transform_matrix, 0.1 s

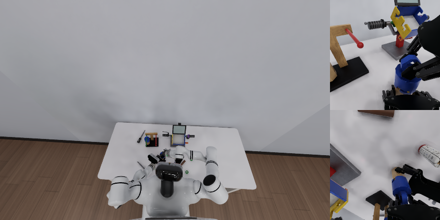R 329 33 113, 32 39 -86, -79 62 -1, 25. L 325 32 27, 64 -47 -61, -59 -81 0, 42. Camera -102 11 1281, 63 -1 -78, -1 -100 0
right matrix: -0.529 -0.786 0.320 0.329 -0.684 0.618 0.388 0.033 -0.502 -0.013 -0.864 0.113; gripper: 0.025
left matrix: 0.495 -0.586 0.641 0.325 -0.354 -0.810 -0.467 0.032 0.793 0.005 -0.609 0.027; gripper: 0.042

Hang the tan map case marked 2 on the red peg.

right matrix: -0.525 -0.787 0.323 0.327 -0.685 0.616 0.389 0.027 -0.505 -0.017 -0.863 0.125; gripper: 0.027
left matrix: 0.495 -0.585 0.642 0.325 -0.353 -0.811 -0.467 0.032 0.794 0.005 -0.608 0.027; gripper: 0.000
